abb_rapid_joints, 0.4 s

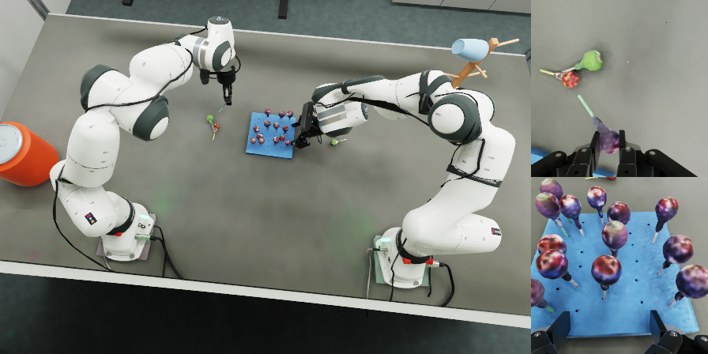R joints -3 42 46 -121 86 175 -142, 433 -80 21, 5 67 -74, 100 -7 1, 84. L joints -46 37 21 -95 -23 117 -112, 537 200 81, -22 -2 -97, 97 13 -22, 23. Camera -200 -5 1206, 34 2 -94, 9 -100 2
T_ROB_R: MoveAbsJ [-2.7,42.2,45.5,-121.2,86.1,174.6,-141.9], vmax, fine, tool0;
T_ROB_R: g_MoveTo 84.3;
T_ROB_L: MoveAbsJ [-46.2,37.1,21.3,-94.8,-22.7,116.8,-112.5], vmax, fine, tool0;
T_ROB_L: g_MoveTo 22.9;

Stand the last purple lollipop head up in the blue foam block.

T_ROB_R: MoveAbsJ [-2.3,44.5,44.7,-120.6,86.3,175.0,-143.8], vmax, fine, tool0;
T_ROB_R: g_MoveTo 84.9;
T_ROB_L: MoveAbsJ [-32.8,32.5,9.6,-97.6,-38.9,114.5,-71.0], vmax, fine, tool0;
T_ROB_L: g_MoveTo 0.5;
